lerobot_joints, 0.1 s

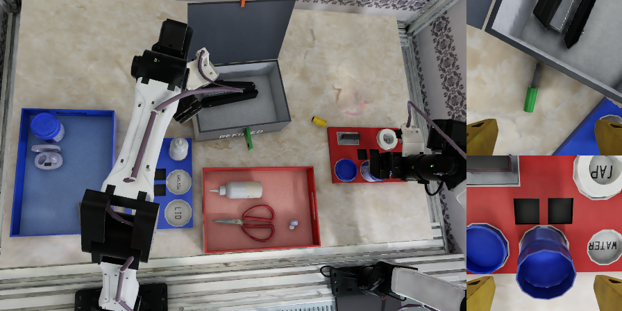R joints -12 84 58 -52 -2 -10, 284 -358 93, 21 -2 -98, -2 -100 2, 71. L joints -11 120 109 -64 6 41, 452 175 126, 23 -16 -96, -81 -57 -10, 68. Camera 153 202 860, 20 -19 -96, -5 -98 19
{"right_j1.pos": -11.6, "right_j2.pos": 83.8, "right_j3.pos": 57.8, "right_j4.pos": -51.7, "right_j5.pos": -2.1, "right_j6.pos": -10.4, "right_grip.pos": 77, "left_j1.pos": -11.2, "left_j2.pos": 120.5, "left_j3.pos": 109.5, "left_j4.pos": -63.5, "left_j5.pos": 6.3, "left_j6.pos": 41.1, "left_grip.pos": 74}

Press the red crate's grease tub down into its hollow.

{"right_j1.pos": -12.4, "right_j2.pos": 84.0, "right_j3.pos": 56.2, "right_j4.pos": -47.6, "right_j5.pos": -3.3, "right_j6.pos": -11.0, "right_grip.pos": 77, "left_j1.pos": -7.9, "left_j2.pos": 114.7, "left_j3.pos": 105.1, "left_j4.pos": -65.6, "left_j5.pos": 5.9, "left_j6.pos": 38.8, "left_grip.pos": 74}
